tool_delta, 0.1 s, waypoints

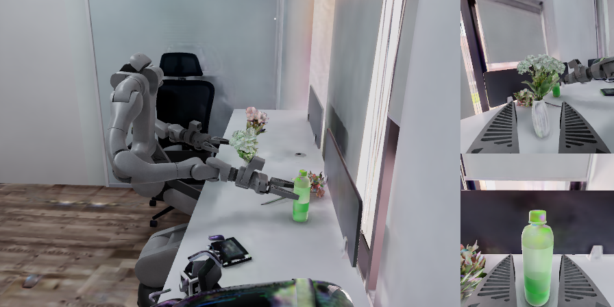R 255 687 1450, 96 24 -10, -11 0 -99, 90. L -35 644 1865, 78 2 -63, -63 14 -77, 88. Camera 809, 0 34 94, 100 0 0

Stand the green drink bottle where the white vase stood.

R493498424500498500501 L500499499499499499501
